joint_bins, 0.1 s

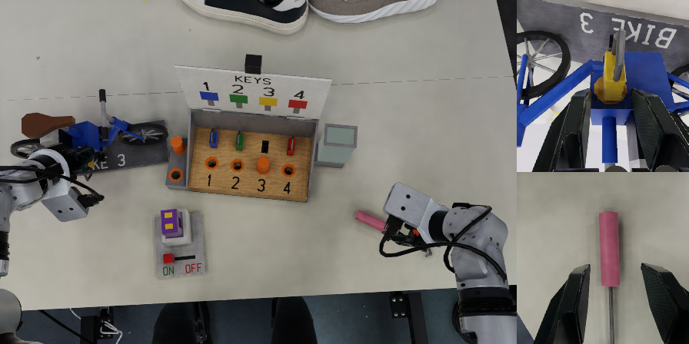R joints -15 -80 14 10 26 19 70, 254 -277 49, 22 44 -87, 88 -48 -2, 39. L joints -69 70 -55 33 68 -59 -16, 379 243 89, 52 -17 -84, -11 96 -27, 29. Camera 133 -46 835, 27 -1 -96, -3 -100 0

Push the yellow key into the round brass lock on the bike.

128 128 128 128 128 128 128 125 134 148 135 105 110 132 114 93
